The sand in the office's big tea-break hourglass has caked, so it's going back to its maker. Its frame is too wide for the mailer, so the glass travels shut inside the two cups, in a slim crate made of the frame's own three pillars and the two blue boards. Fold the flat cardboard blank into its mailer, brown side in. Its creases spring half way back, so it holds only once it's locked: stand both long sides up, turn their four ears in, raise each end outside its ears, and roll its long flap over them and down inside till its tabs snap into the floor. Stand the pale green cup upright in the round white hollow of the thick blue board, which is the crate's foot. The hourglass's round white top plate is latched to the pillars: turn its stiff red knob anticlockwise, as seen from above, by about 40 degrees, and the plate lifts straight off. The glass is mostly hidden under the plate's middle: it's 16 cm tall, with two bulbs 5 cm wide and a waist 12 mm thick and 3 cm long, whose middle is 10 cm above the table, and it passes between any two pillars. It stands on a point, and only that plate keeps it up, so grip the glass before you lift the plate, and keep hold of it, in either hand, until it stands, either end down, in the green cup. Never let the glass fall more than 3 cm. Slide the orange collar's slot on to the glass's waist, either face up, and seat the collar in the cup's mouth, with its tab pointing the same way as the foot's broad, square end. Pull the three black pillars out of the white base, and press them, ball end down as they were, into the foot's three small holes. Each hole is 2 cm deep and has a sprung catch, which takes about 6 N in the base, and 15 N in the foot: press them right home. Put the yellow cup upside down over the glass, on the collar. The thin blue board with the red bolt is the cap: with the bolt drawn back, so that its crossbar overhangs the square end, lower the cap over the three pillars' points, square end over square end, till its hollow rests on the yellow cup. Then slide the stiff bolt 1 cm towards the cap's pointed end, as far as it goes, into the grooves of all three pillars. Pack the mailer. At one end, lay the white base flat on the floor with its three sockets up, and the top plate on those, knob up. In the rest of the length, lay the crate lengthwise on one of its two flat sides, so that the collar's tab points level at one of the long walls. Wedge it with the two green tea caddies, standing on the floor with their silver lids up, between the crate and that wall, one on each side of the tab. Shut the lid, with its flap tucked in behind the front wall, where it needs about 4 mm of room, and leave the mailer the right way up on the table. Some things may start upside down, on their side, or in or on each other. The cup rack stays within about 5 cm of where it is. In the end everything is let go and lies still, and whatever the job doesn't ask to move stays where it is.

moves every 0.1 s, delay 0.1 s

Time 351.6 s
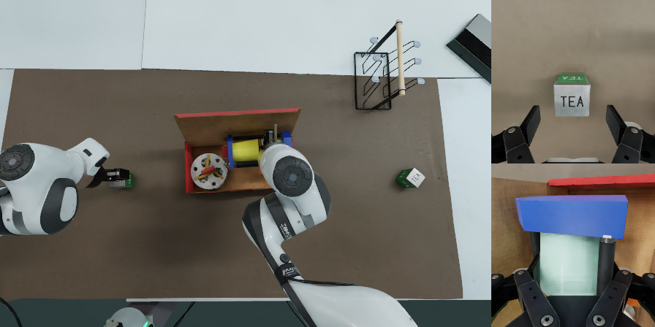C583 R522693283499594533505533406075e570596159 L401703262500600500600500506080e400586154

R500500497
R500501496
R499502496
R499502496
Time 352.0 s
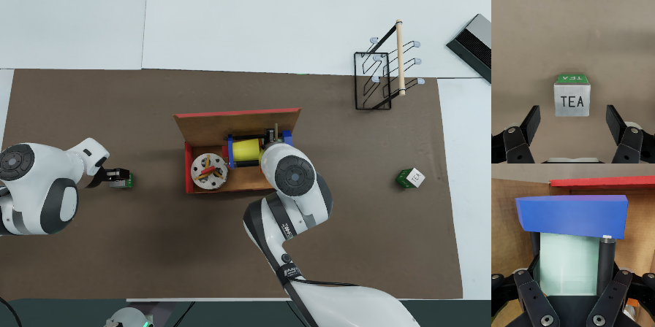C583 R522692283498594533505533406075e570595158 L401703262500600500600500507080e400586154

R500502496
R500501498
hold
hold
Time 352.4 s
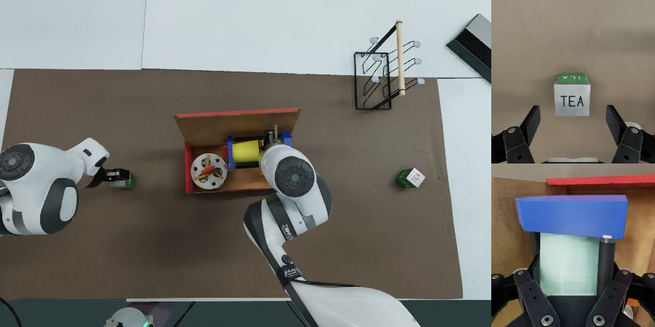C583 R522693282498595532505532406075e571595158 L401703262500600500600500507080e400586154

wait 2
R500508500 L500508500
R500515500499501499490 L499517500500498500500
R500524500 L500521500
R500530502 L500523500
R502531505 L501522501
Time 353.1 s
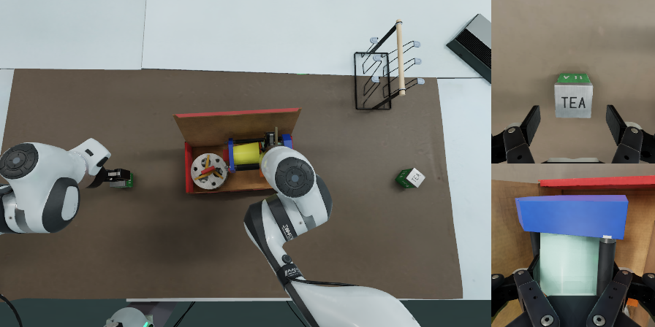C583 R523697280498595530505530405075e571596159 L401707262500600498600500508080e398587156

R505531509 L501519501
R506527511 L500515500
R507523511 L500511499
R505519511 L500507499
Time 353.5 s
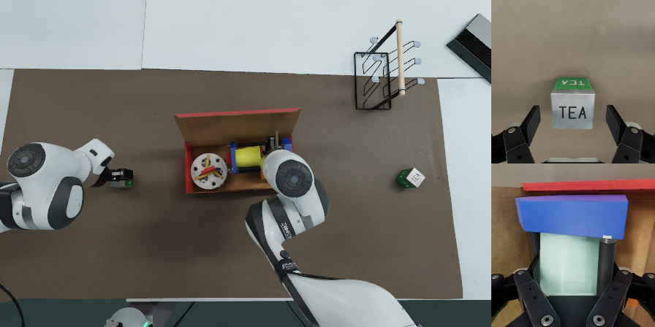C583 R525704280499596530505530405075e569597160 L401711262501600498600499508080e397588159

R504517510 L500505499
R502517510 L500504499
R501520510 L500504499
R501523510 L500504499
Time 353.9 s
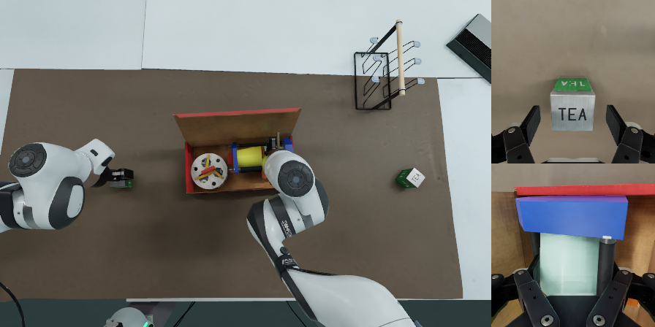C583 R526707280498595530505530405075e569598161 L401711262501600498600499508080e396588159

R500525511 L500504498
R500521511 L500502497
R501520511 L500500498501500501460
R501518511 L500499499501500501460
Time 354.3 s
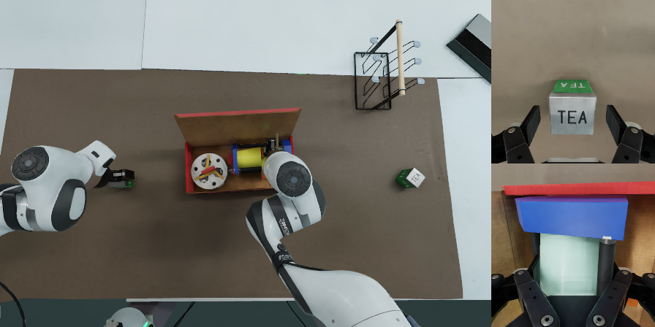C583 R525711280498595530505530405075e567599162 L401713262501600500600499508079e396588159

R501516511 L500498499500500501460
R501515511 L500497499500500501460
R501515511 L500497499500500501460
R501515510 L500497499500500500460
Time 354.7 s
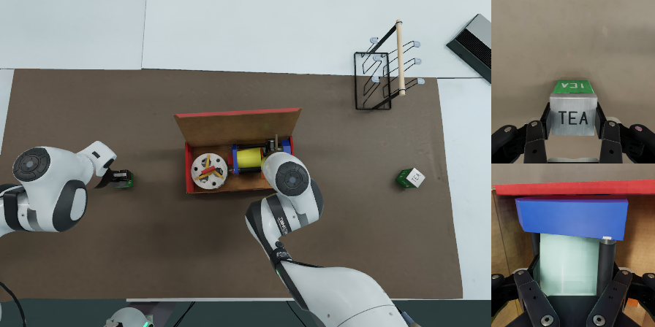C583 R525714281498595530505530405075e566600163 L401713262500600500600500508051e397588159

R501514510 L500497499500500500460
R501513510 L499497499
R501513510 L499497499
R501512510 L499497499
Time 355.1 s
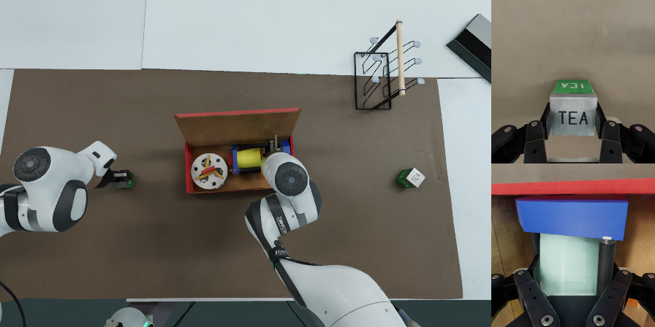C583 R525715281498595530505530405075e566601164 L401713262500600500600500508051e397588159

R501512509 L500497498
R501512509 L500498498
R501512509 L500498498
R501512509 L500499498
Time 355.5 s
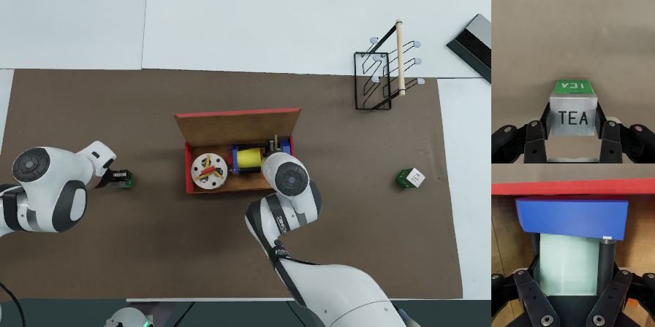C583 R525715281498595530505530405075e565601164 L401712262500600500600500508051e397587158

R501512509
R501511508
R501508506
R501504504
